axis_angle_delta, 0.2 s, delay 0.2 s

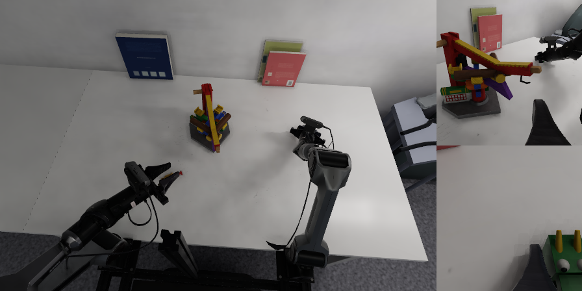R 530 -406 18, 79 -35 -50, -40 -92 1, 47. L 198 121 236, 69 -71 -15, -71 -70 2, 35. Camera -125 -22 948, 51 1 -86, 5 -100 2

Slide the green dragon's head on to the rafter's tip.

right position: 0.3 0.2 0.1; rotation: 0.28 0.18 0.94 0.6; gripper: 3.5
left position: 0.0 0.0 0.0; rotation: -0.86 0.51 0.06 0.1; gripper: 3.6
